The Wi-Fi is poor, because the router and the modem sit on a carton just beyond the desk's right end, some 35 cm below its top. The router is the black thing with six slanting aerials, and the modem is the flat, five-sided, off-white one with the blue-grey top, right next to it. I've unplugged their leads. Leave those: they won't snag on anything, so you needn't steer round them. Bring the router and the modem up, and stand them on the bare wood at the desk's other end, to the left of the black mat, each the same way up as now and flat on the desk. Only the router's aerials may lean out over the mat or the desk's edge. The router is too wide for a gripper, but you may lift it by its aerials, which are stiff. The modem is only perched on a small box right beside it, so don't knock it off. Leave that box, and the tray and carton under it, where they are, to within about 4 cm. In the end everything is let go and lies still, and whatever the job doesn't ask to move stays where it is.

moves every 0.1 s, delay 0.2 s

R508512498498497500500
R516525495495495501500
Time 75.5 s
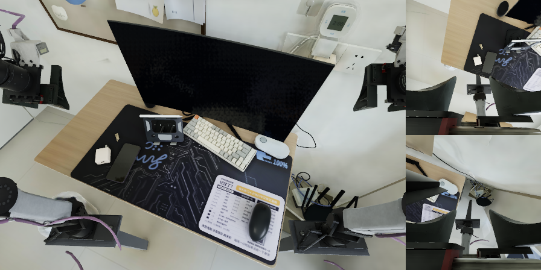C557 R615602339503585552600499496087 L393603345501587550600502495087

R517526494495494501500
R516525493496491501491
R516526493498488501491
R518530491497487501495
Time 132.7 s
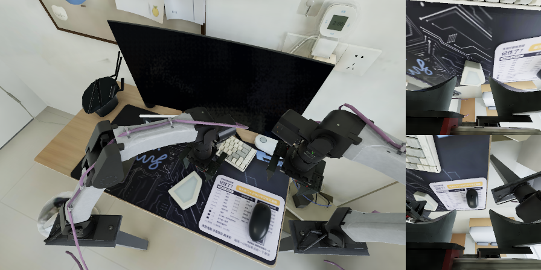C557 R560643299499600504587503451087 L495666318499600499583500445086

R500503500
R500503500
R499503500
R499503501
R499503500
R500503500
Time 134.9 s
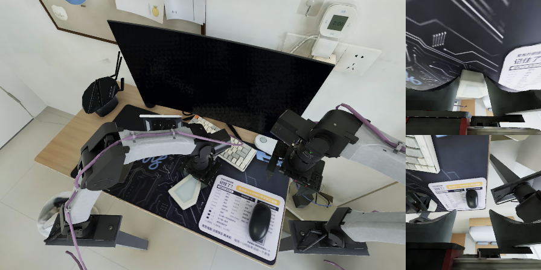C557 R560644299500600503587502451087 L492679314500600499584500445067

L491498496500500501460
L492498496500500501460
L493487497
L495477498
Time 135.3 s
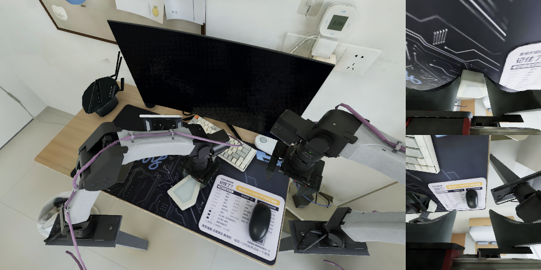C557 R560644299500600503587502451087 L491679314499600499584500445067

L493461499
L496447502501500495490
L495431506502500491490
L493423509503500489490
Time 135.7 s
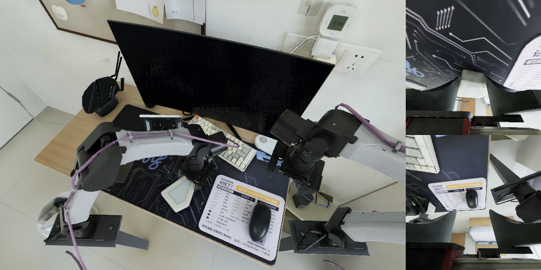C557 R560644299500600503587502451087 L484673311490599496583506445067

L497441509503501489490
L504463510503501490490
L506481508501501493490
L506487506500501495490
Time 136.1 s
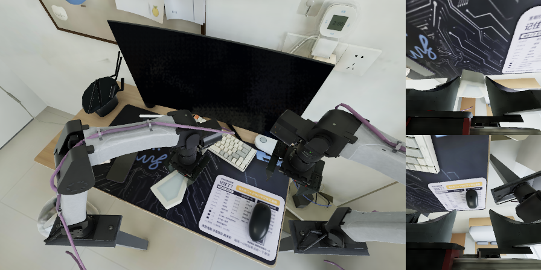C557 R560644299500600503587502451087 L482659311495600499584503445067

L506487506500501495490
L506487506500501495490
L506487506500501495490
L506487506500501495490
L506487506501500495490
L506489506501500495490
L503492504500500497490
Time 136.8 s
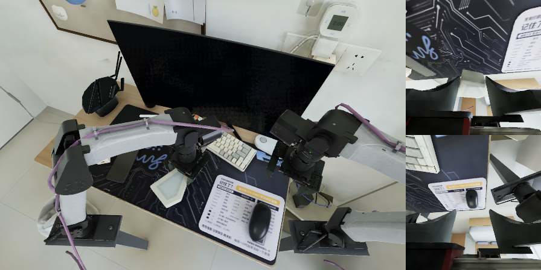C557 R560644299500600503587502451087 L482658312496600499583503445067

L503492503500500497490
L503493502
L503493502
L503493501
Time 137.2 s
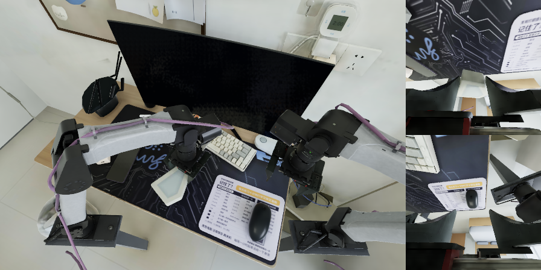C557 R560644299500600503587502451087 L482657313497600499583502445067

L503493502
L503494502
L503494501
L503494501
L503494502
L503494501
L503494501
L503494501
L490489508500503497490
L477485514500505497490
L475485513500505497490
L467486512499507499490
L463491510498509500490
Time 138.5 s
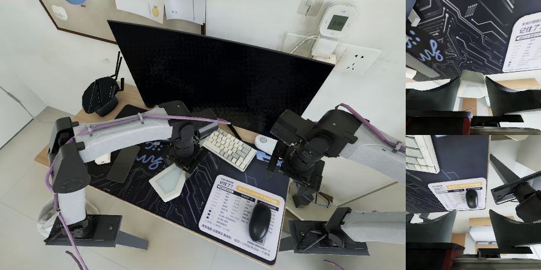C557 R560644299500600503587502451087 L478654317500600501583501444067

L457494511497510501490
L467496507498508501490
L468496507498509500490
L465497507498509500490
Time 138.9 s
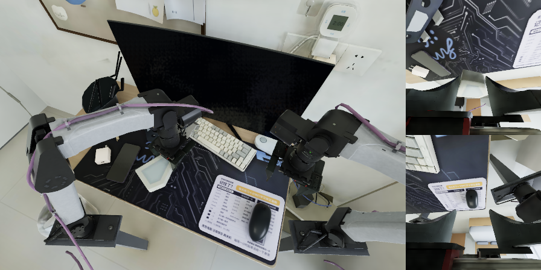C557 R560644299500600503587502451087 L467651323500600501579500439067

L457496510497510500490
L467497508498508500490
L468498506498509500490
L465500506498510501490
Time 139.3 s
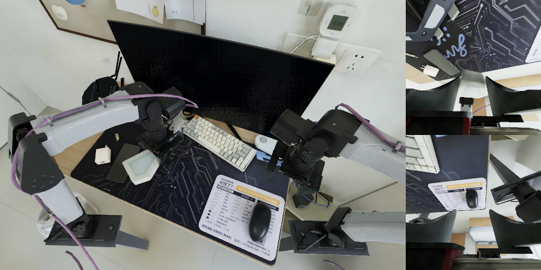C557 R560644299500600503587502451087 L456648328501600500575500434067

L458500508497510501490
L467500506498508501490
L466501505498510500490
L463502505498510500490
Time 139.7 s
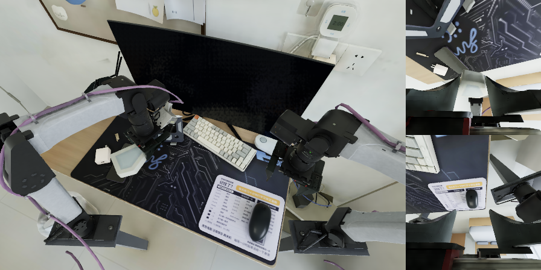C557 R560644299500600503587502451087 L445647332501600499570499429067

L456502508498511500490
L467501505499509501490
L468502504499510501490
L464504504498511501490
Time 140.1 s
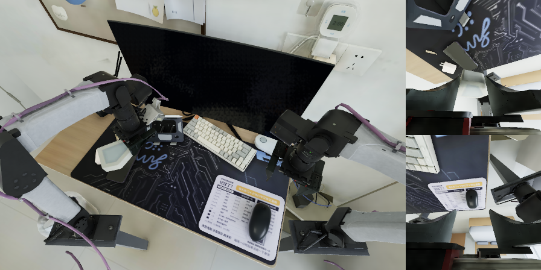C557 R560644299500600503587502451087 L435647336501600499567499425067

L456505506498511501490
L467504503499509501490
L467505503499510501490
L464506504499510501490
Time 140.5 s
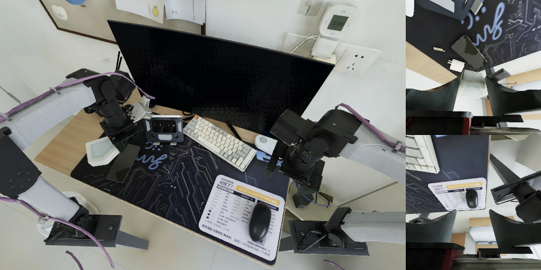C557 R560644299500600503587502451087 L423647339502600499560498420067

L456507506499511501490
L467506504499509501490
L469507505500510501490
L466509507500511501490
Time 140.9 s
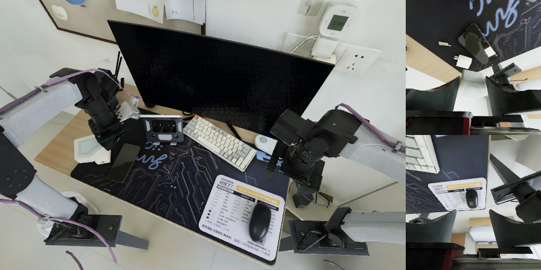C557 R560644299500600503587502451087 L412647341502600498556497417067

L458510508500510501490
L468509504499509502490
L469511505499510502490
L466514507499510502490
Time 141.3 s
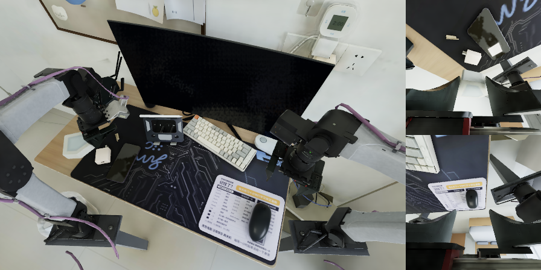C557 R560644299500600503587501451087 L401648344503600500551498414067

L458516509498510502490
L469516505496508502490
L470519506496509502490
L467520510497510502490
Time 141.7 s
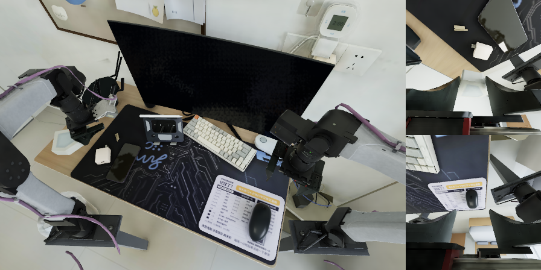C557 R560644299500600503587502451087 L391650347503600501545500411067

L459521512498509502490
L469517509497508501490
L470518511498509501490
L468518515499509502490
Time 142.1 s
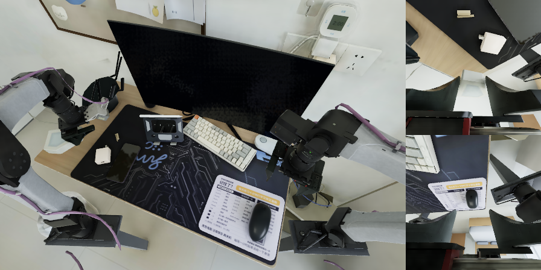C557 R560644299500600503587502451087 L380655350503600500540499408067

L461521519500508502490
L471516514500507502490
L480524510500506502490
L486533509500505502490
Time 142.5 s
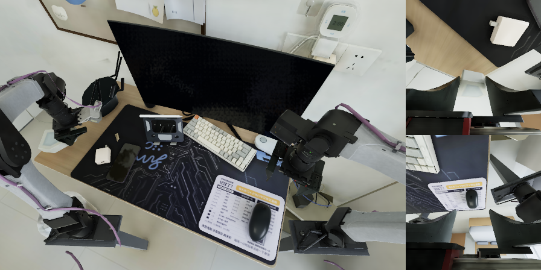C557 R560644299500600503587501451087 L370660354503600500534499406067

L488538504498504501490
L493546491493502500490
L497546489493501500490
L499541491495501500490
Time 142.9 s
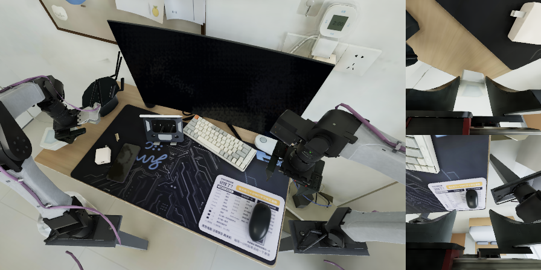C557 R560644299500600503587501451087 L367667358501600504531503405067

L499537490495501500490
L499531490495501500490
L499527490495500500490
L499521490495500500490
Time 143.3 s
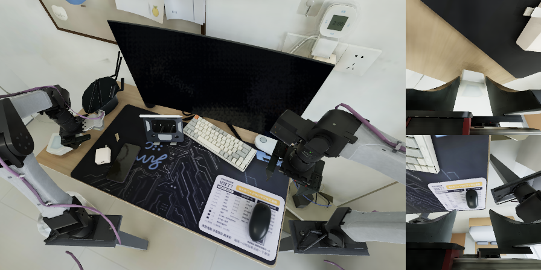C557 R560644299500600503587501451087 L367676358501600504530503405067

L499517490495500500490
L499514491496500500520
L499514491496500500520
L499514491496500500518
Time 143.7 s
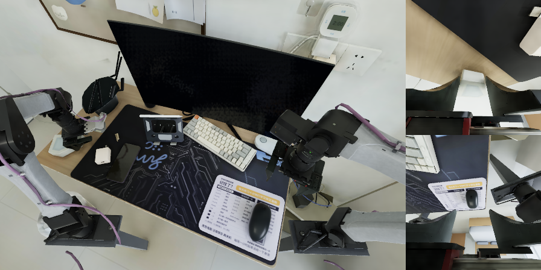C557 R560644299500600503587501451087 L367678358501600503530503405076

L500514491496500500500
L500514491496500500500
L501514490496500499500
L501514490496500499500
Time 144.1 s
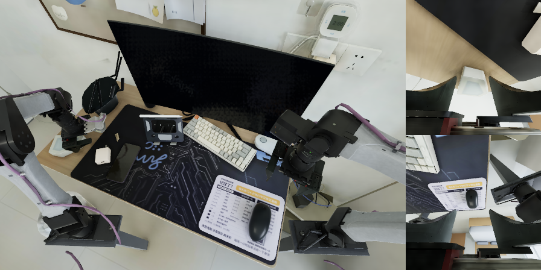C557 R560644299500600503587501451087 L366678358500600503530503405086

L501503490496500499500
L502493489496499499500
L501476489497499499500
L499459494
L497448496503499501500
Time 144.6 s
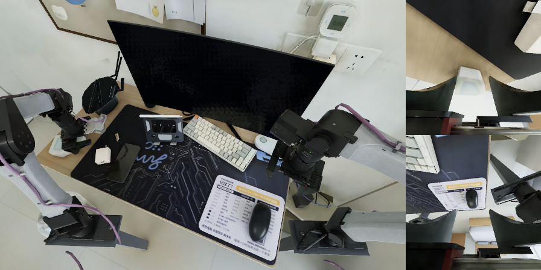C557 R560644299500600503587501451087 L367676354502600497529497404086

L497446495504499502500
L497457494503500502500
L498466493
L497481496
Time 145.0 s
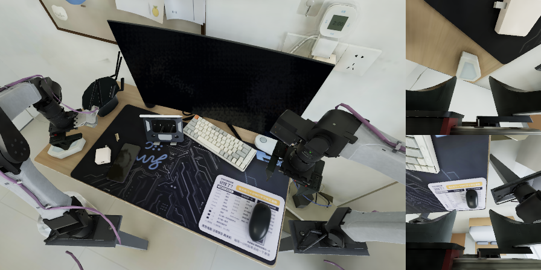C557 R560644299500600503587501451087 L368659351501600499530499405086

L497492499
L497499500
L497500500
L498500500
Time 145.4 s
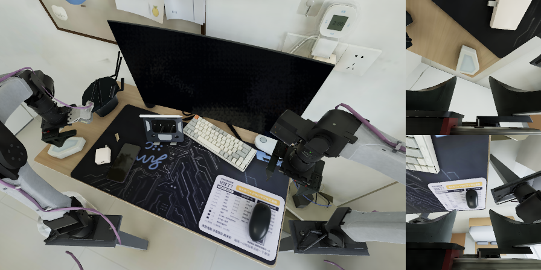C557 R560644299500600503587501451087 L367654350501600500530500404086

L498500500
L498501500
L498500500
L498500500
